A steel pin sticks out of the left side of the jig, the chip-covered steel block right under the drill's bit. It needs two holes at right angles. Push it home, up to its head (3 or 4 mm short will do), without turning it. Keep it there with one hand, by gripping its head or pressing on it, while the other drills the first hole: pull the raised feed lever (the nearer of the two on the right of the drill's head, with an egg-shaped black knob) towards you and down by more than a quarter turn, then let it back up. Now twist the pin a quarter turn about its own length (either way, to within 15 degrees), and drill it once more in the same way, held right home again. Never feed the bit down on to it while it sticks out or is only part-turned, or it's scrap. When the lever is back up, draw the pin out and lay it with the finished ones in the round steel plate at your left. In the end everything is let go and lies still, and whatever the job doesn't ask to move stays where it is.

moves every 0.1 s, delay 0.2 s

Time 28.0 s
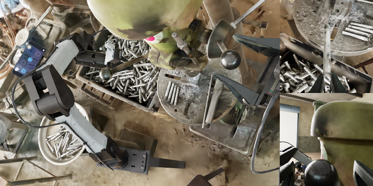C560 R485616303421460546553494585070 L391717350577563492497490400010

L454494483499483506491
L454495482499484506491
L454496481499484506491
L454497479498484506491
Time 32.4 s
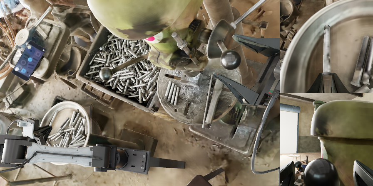C560 R485617303421460546553494585070 L283734303521570568594503467016

L505511488497499497500
L505511488497499497500
L505510489497499497500
R502493498 L505501492497500498500
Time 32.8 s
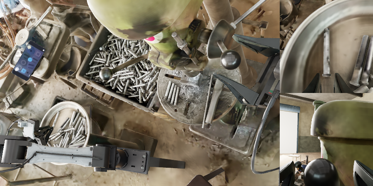C560 R485617303421460546553494585070 L283734302522570568595502468018

R504487497 L503490496
R507473493 L502473498498501500512
R509458489504499501500 L498459499499501502512
R509450485506499501500 L491446499499500506521
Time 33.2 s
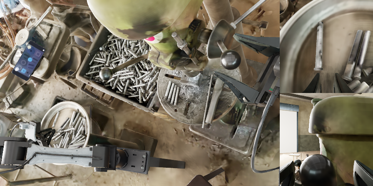C560 R486618304421462548553497585070 L286735300525570566595496468021

R508452484504498500500 L486438500499500510516
R505468489503498500500 L486450500500500510507
R502479491503498500500 L488468500500500509500
R500488494 L493481500500500506500
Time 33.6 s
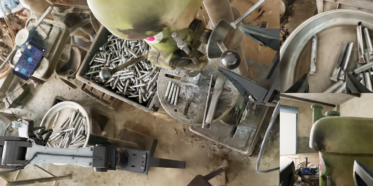C560 R489606301422460548554496584070 L287724299527570566595493468044

R500488494 L494484500500500505500
R500488494503500500500 L494484500500500505500
R500487494504500500500 L494484500500500505500
R500490495503500500500 L494486500500500505500
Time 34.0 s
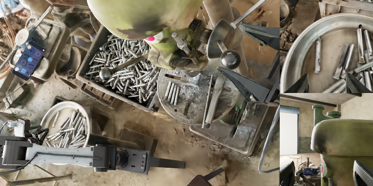C560 R489604301421460547553496585070 L286722299526571566595495468044

R500494497 L496488500500500505500
R500497499 L498493500
L499498500
hold
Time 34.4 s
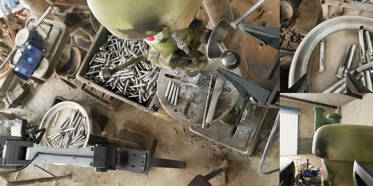C560 R489602299421459546553494585070 L285718300523572566595499468044

hold
hold
hold
hold
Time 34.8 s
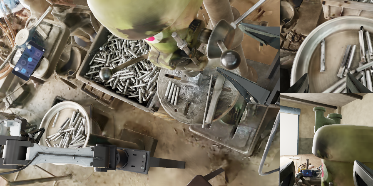C560 R489601300421459546552494585070 L284718300523572566595500468044

hold
hold
hold
hold
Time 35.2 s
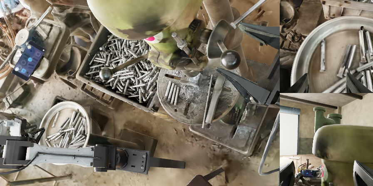C560 R489601299421459546552494585070 L284718300522572566595500468044

hold
hold
hold
hold
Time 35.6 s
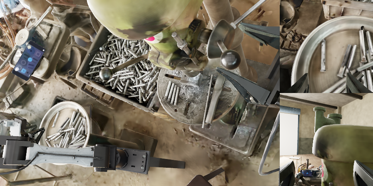C560 R489601300421459546552494585070 L284718300522572566595500468044

done
